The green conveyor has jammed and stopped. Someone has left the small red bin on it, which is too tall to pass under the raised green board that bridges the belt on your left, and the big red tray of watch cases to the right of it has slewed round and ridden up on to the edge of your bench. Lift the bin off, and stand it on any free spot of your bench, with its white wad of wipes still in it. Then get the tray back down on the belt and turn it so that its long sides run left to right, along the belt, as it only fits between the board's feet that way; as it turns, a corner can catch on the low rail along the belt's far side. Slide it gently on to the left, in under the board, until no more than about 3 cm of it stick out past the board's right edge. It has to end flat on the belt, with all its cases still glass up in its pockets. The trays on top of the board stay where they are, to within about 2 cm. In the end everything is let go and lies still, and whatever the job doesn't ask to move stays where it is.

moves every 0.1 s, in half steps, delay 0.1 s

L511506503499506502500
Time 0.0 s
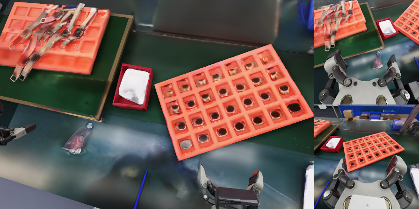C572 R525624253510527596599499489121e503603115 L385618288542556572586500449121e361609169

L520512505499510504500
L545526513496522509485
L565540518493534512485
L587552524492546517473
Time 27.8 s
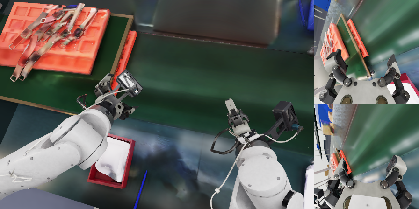C572 R538644287504568573547563438119e517620167 L451641309514568572560552439120e370604232

L499504496
L499504498
hold
hold
hold
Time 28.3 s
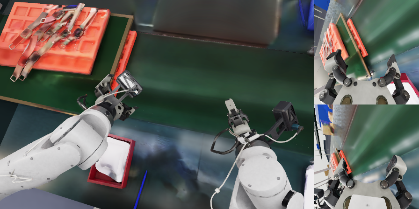C572 R538644287504568573547563438119e517620167 L451641309514568571560551439120e370604231

hold
hold
hold
hold
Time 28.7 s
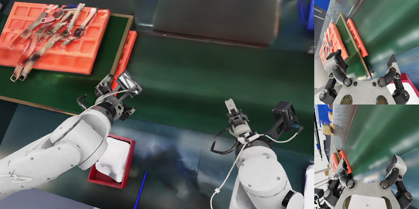C572 R538644287504568573547563438119e517620167 L451641309514568571560551439120e370604231

hold
hold
hold
hold
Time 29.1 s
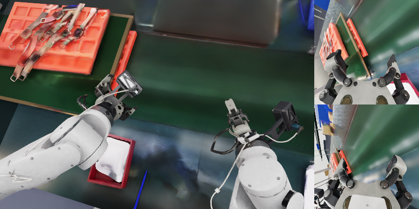C572 R538644287504568573547563438119e517620167 L451641309514568571560551439120e370604231

hold
hold
hold
hold
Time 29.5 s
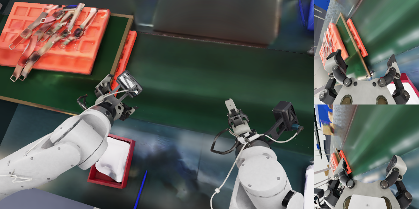C572 R538644287504568573547563438119e517620167 L451641309514568571560551439120e370604231

done
